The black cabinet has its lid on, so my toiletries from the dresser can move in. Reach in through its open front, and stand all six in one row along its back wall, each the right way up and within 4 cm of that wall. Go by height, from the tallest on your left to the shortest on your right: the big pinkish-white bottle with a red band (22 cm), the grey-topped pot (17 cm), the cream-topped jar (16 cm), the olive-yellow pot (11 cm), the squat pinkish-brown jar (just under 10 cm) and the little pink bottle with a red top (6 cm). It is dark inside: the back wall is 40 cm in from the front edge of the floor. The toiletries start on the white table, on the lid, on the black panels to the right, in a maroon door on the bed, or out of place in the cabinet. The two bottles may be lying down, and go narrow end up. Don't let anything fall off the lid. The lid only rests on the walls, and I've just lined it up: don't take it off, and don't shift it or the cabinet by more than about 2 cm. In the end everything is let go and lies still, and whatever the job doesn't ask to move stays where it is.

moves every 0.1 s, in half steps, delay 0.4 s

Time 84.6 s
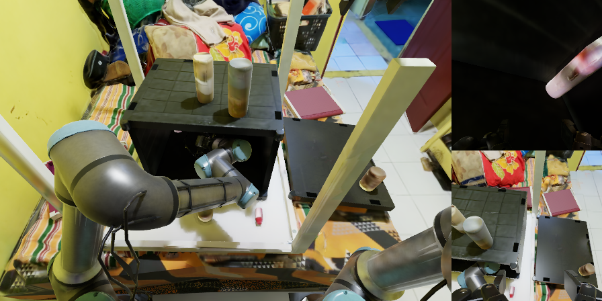C552 R557543356500589545600499502073 L468705417443560556529451582067

hold
L504502498
L510502493504498496500
L519502487507496490500
L533502478511494483500
L546502469515490475500
L560504458518486469500
L571504450520482461500
L583506439521480455500
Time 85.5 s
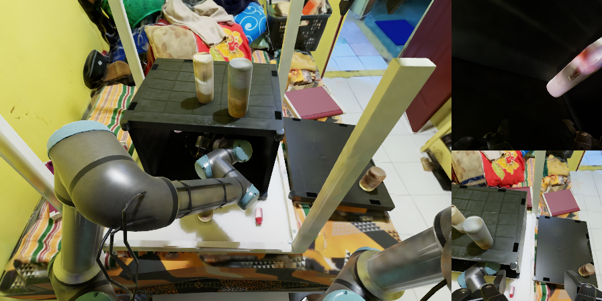C552 R557543356500589545600499502073 L469705416443560556528450582067

L592506429523476449500
L600506420525472442500
L605508410524470438500
L608508402524466434500
L612508393522464431500
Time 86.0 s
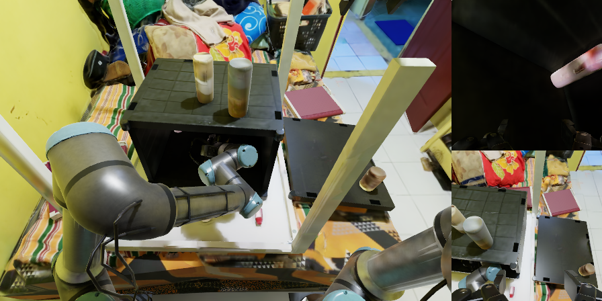C552 R557543356500589545600499502073 L478705410450564558512439578067

L613508385520460429500
L613506379518458427500
L611506373514456425500
L607506370510456425500
L602506366508454427500
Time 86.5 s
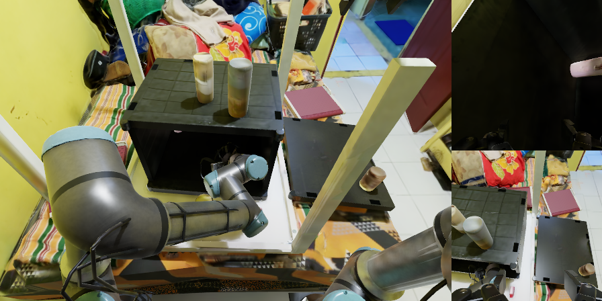C552 R557543356500589545600499502073 L494707396462571559479431569067

L598506362504454428500
L592506362500452430500
L584506363496452434500
L578506365494454436500
L571504370493454440500
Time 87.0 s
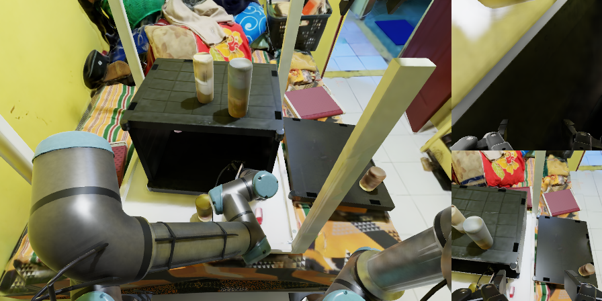C552 R557543356500589545600499502073 L510707377478578558439442555067

L563504374491456444500
L555504381489460451500
L548502391487462455500
L540502401488466461500
L533502414488470467500
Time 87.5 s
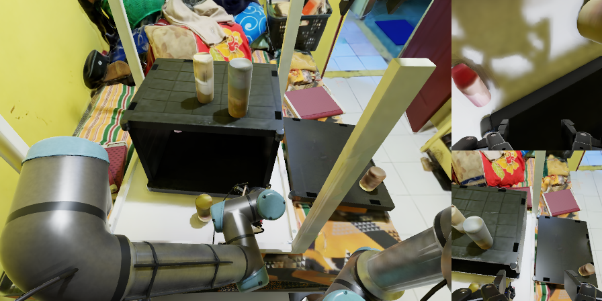C552 R557543356500589545600499502073 L523708357493584553412469537067

L528502426488474473500
L521502441491480479500
L516500457493486484500
L508500473495492490500
L505500486498494494500
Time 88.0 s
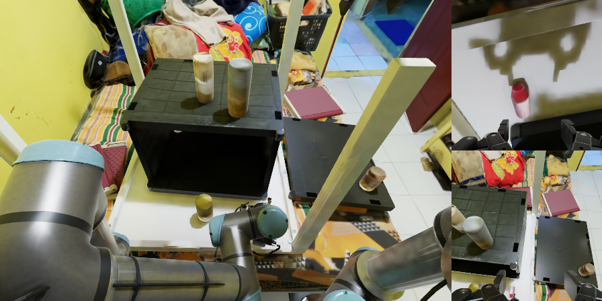C552 R557543356500589545600499502073 L530709341503588548402492520067

L504500494
hold
hold
hold
hold
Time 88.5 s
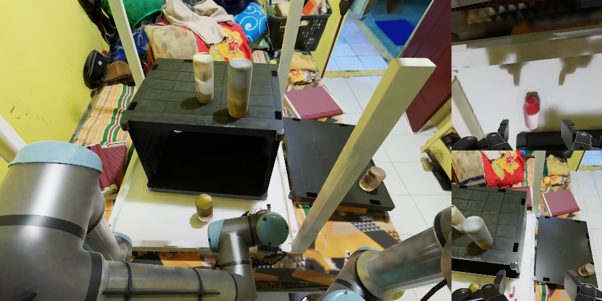C552 R557543356500589545600499502073 L532709334506589545401500513067

L502510506500500500484
L503520512500498500484
L503530518500496500484
L503538522
L503540524
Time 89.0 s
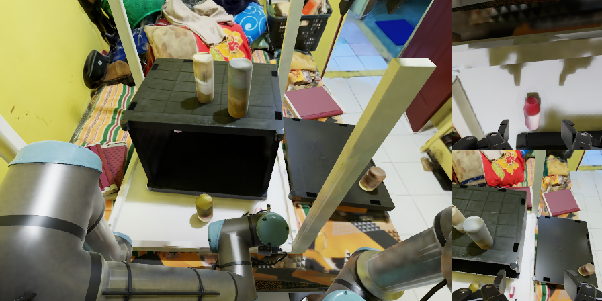C552 R557543356500589545600499502073 L532709334506589545401501512067

L504542526500496500500
L503536522
L503536520
L501538520
L501536520
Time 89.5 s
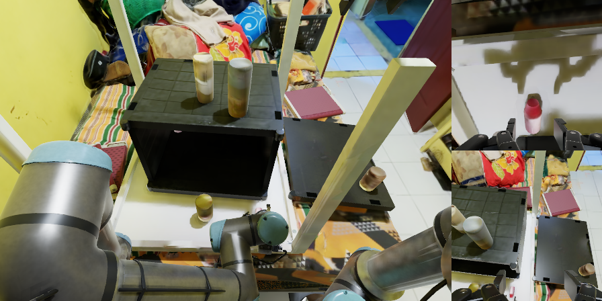C552 R557543356500589545600499502073 L533713336505589545401501510050

L501538520
L501540522
L501532516
L501528516
L501524514
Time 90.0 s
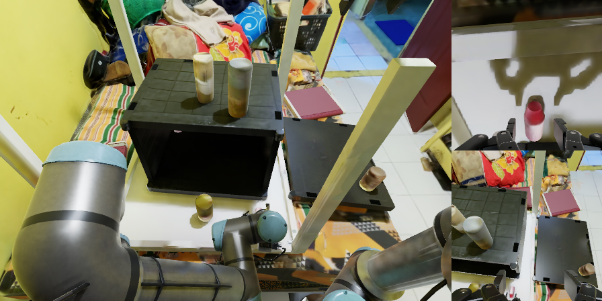C552 R557543356500589545600499502073 L533718339505589545400501509050

L501518510500500500460
L500512508500500500460
L500508504500500500460
L500504502
L500502502500500500463
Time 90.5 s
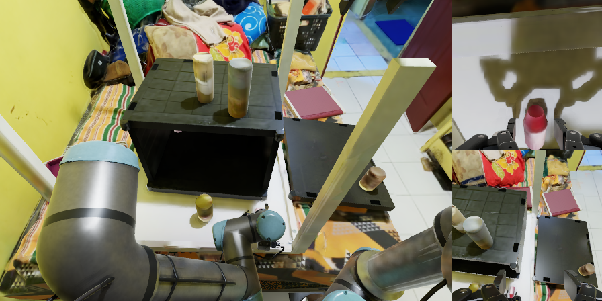C552 R557543356500589545600499502073 L534723342505589545400501509050

L500502502500500500471
L498502502500500500471
L498502502500500500471
hold
hold
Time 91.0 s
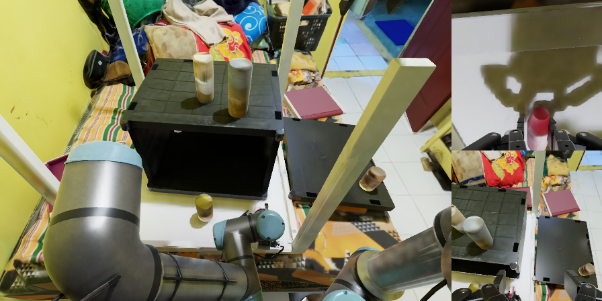C552 R557543356500589545600499502073 L534724342505589545400501509029

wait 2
L498492498
L498480494
L498464492
L499448490
L501442488
L503436488
L503450490
L502464494
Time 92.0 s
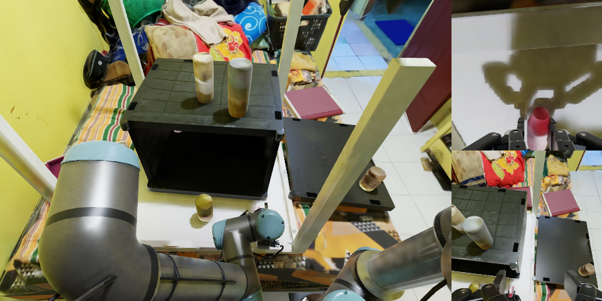C552 R557543356500589545600499502073 L533723342505589545400501509029

L502478496
L502486498
L504492498
L504494498
L504494500
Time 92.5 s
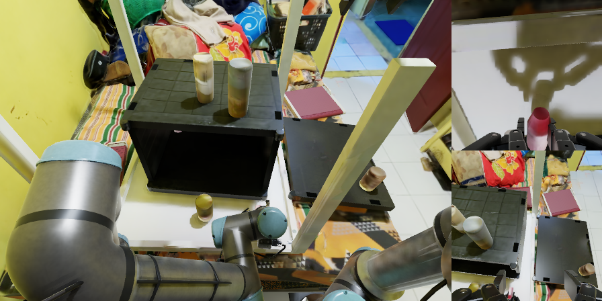C552 R557543356500589545600499502073 L533715341505589545400501509029

L504494500
L504494500
L504494500
L504496500
L502496500
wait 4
L500498508502494496490
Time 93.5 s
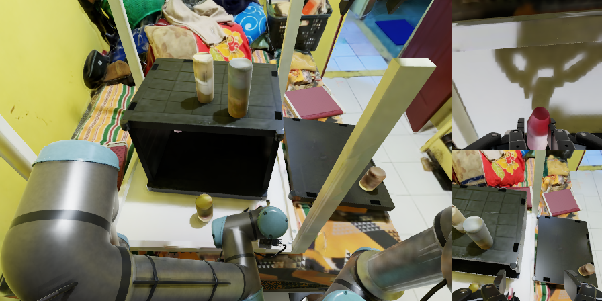C552 R557543356500589545600499502073 L533714341505589545400501509029

L500496530501482486490
L496494562504462472490
L486490603505440454490
L474484642506420436490
L456476675507402419490
L435466698511390407490
L414458711510384399490
L394452711512384397490
L379448699512390399490
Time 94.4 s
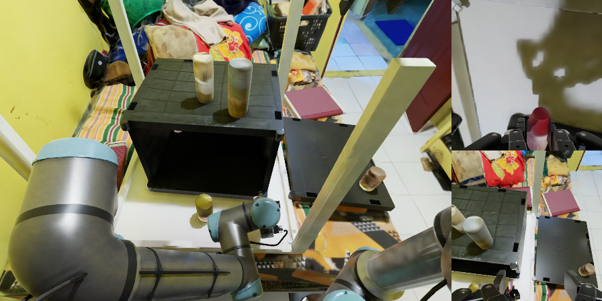C552 R557543356500589545600499502072 L532712351510587549403519487029

L376450676513402407490
L384456645511418421490
L406466606509440441490
L436478568506460462490
L460488538505478478490
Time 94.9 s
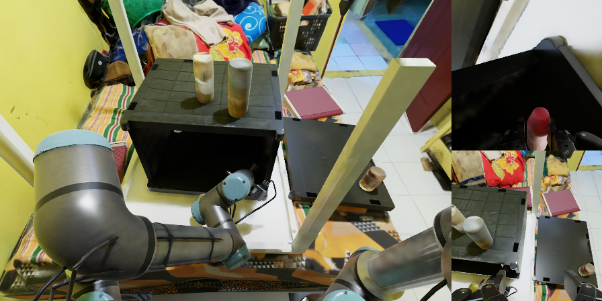C552 R557543356500589545600499502072 L520706382520575563446562443029

L477496519501488488490
L488500509502494494490
L494504504
L496504502
L496504500
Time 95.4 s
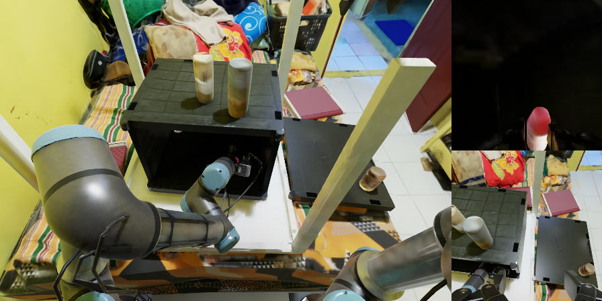C552 R557543356500589545600499502072 L508700397520566572485575435029

L496504500
L498504500
L498504500
L498504500
L498504500
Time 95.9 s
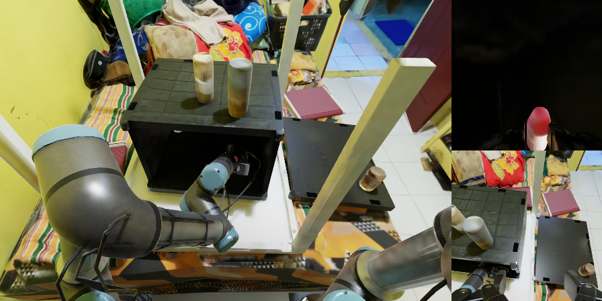C552 R557543356500589545600499502072 L507700398520566573488575435029

L498504500
L498504500
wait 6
L506500506498500498490
L521504521495494488490
L545510545488488473490
L573518576481478455490
L594526607474470437490
L610534634468464424490
L615540660461458412490
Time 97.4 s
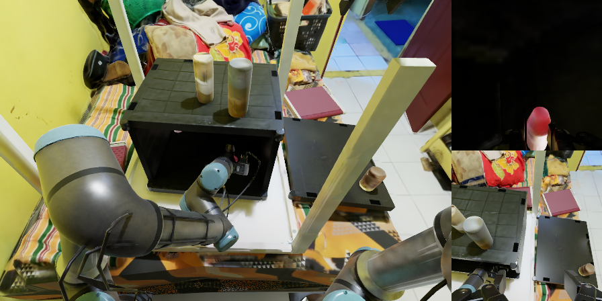C552 R557543356500589545600499502072 L507701398520566573489575435029

L614544676456454406490
L603548688454454403490
L587548689452454403490
L569548684452458407490
L550546669453462413490
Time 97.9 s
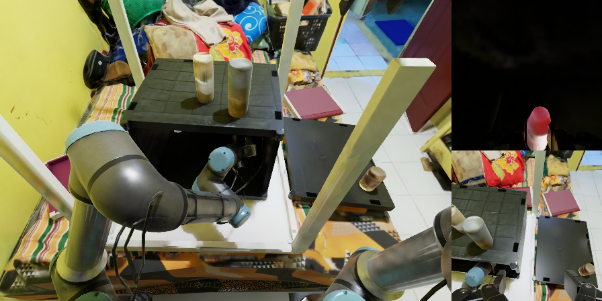C552 R557543356500589545600499502072 L521705415532567567524563426029

L533540650458468424490
L519534623464474438490
L509526590473480453490
L505516558482488471490
L502510532489494483490
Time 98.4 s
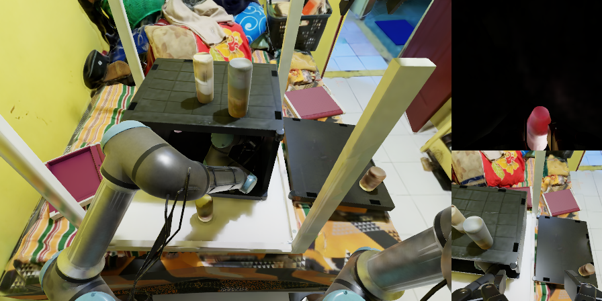C552 R557543356500589545600499502072 L534712443549562561564522426029

L501504516495496490490
L500502508
hold
hold
hold
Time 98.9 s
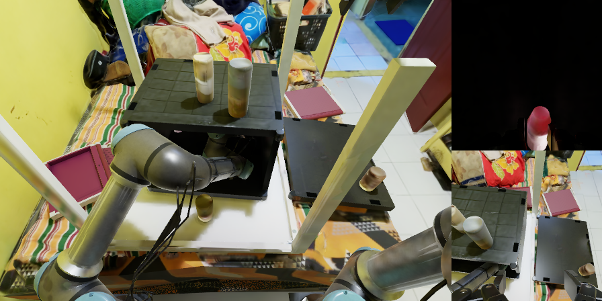C552 R557543356500589545600499502072 L536716455557558558573497431029

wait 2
L502502500
hold
L502506500
L502506500
L502508500
L502508500
L502508500
L502508498
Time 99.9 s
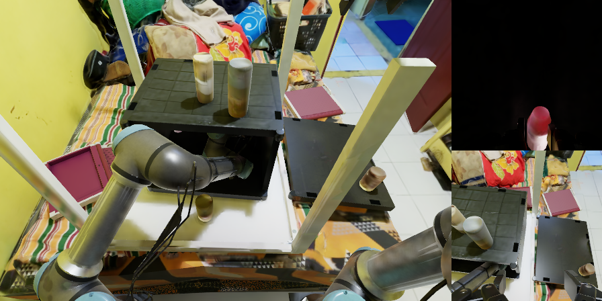C552 R557543356500589545600499502072 L536717456558557558573495432029

L502508498
L502508498
L502508498
L502510498
L502510498
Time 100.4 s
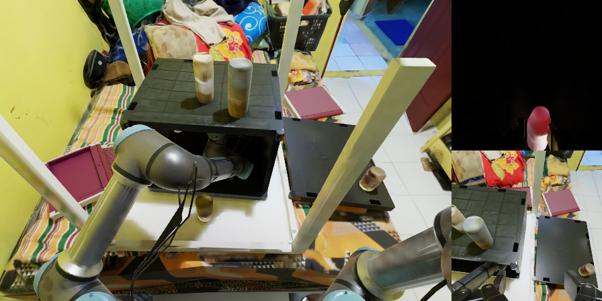C552 R557543356500589545600499502072 L536718456558557558573495432029

L502508498
L502508498
L502510498
L500500500
hold
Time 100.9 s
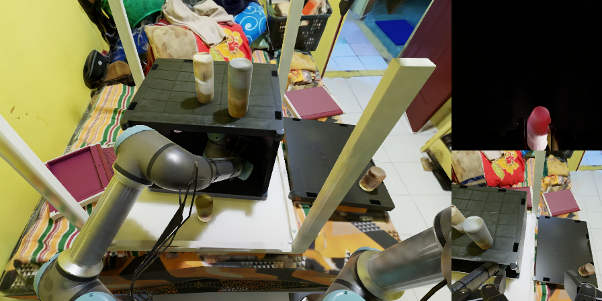C552 R557543356500589545600499502072 L536719456558557558573495432029

L500498500
hold
L500498498500500500514
L500498498500500500512
L500498498500500500512
L500498498500500500512
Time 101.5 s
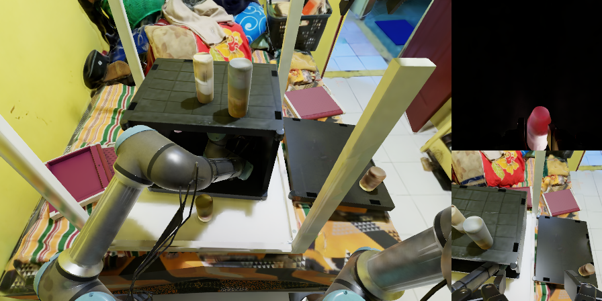C552 R557543356500589545600499502072 L536719456558557558573495432029

L500498498500500500509
hold
hold
hold
hold
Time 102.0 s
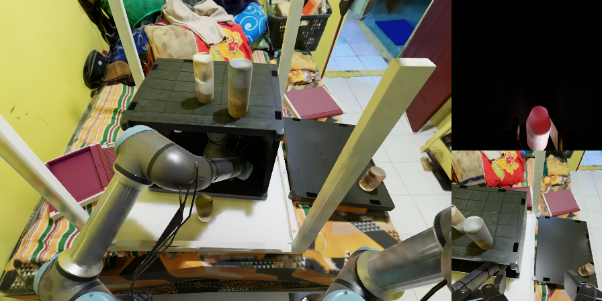C552 R557543356500589545600499502072 L536719456558557558573495432041

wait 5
L494500494
L481494477500504506500
L459488448503508514500
L431482414503514522500
L403476377506520530500
L375476343506526536500
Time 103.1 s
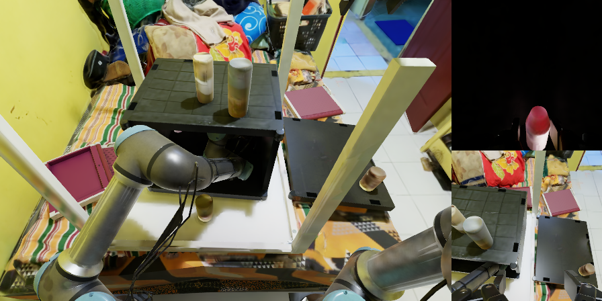C552 R557543356500589545600499502072 L536719456558557558573495432041

L351476312506530538500
L335480289506532540500
L370486331504526532500
L365490324504526530500
L365496324504526530500
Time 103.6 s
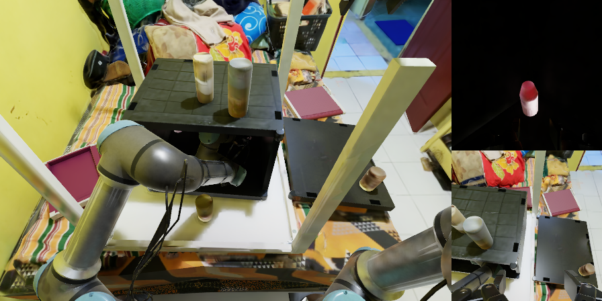C552 R557543356500589545600499502072 L525716442555563555568505426041

L365500320502526528500
L374502333502524526500
L400504368501520520500
L433502410501514512500
L459502446500508508500
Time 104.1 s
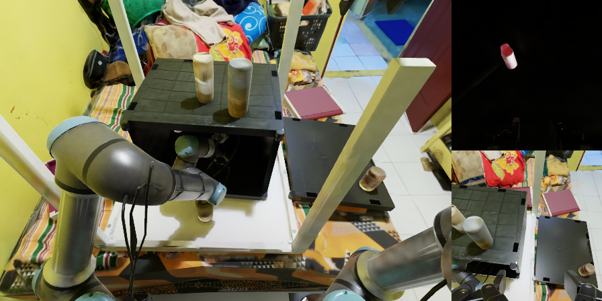C552 R557543356500589545600499502072 L504714414551571549554518418041

L478502473
L489502487
L496500494
hold
hold
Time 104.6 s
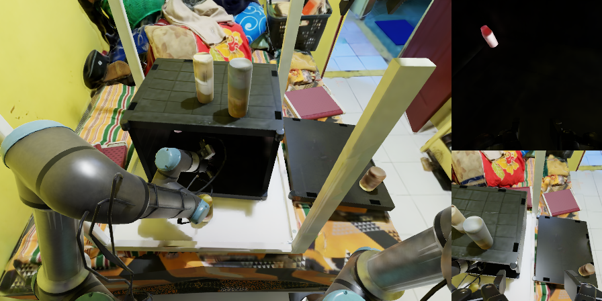C552 R557543356500589545600499502072 L491714396548575545544523413041

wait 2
L519490485498506498500
L571458444494526494500
L639410378487554487500
L700354296481582479500
L674368318485572481500
L626398358489554485500
L631368310485566481500
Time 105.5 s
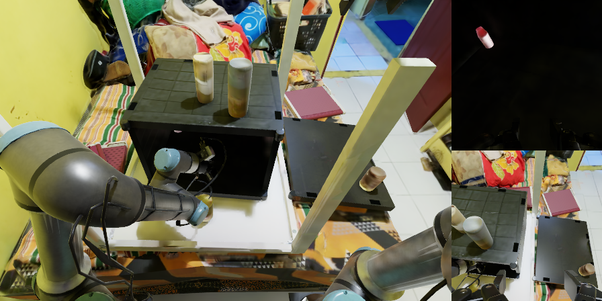C552 R557543356500589545600499502072 L493712393550576542540522411041

L636330250481582475500
L613352281483572479500
L580384331487554485500
L567370310485558483500
L554362296485560481500
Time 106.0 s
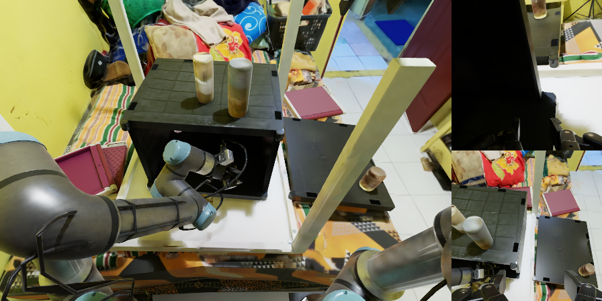C552 R557543356500589545600499502072 L517694367567573515509512401041

L540384329487550483500
L527398352489542485500
L514434405493528490500
L509458443496516494500
L504476470498508496500
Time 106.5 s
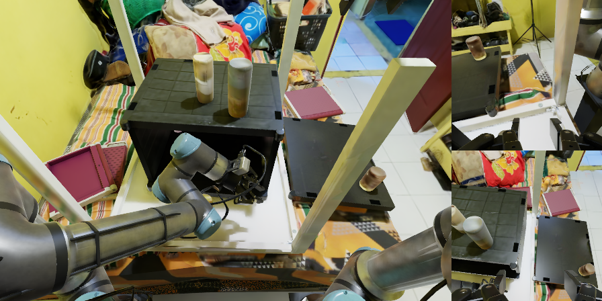C552 R557543356500589545600499502072 L531673336574566485476505403041

L503488486
L502494494
L502496498
hold
hold
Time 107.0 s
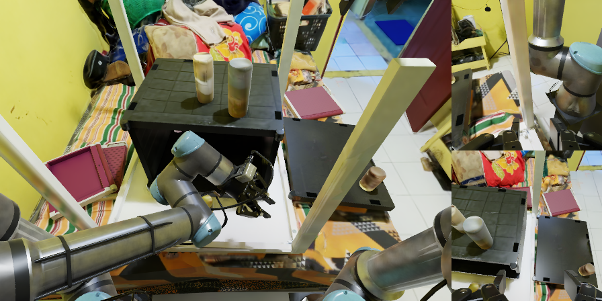C552 R557543356500589545600499502072 L533663322574561472462503407041

hold
L506496502
L519488511
L541476524498500498500
L568462540
L595446555496498496500
L622432571496498496500
L647420584496496494500
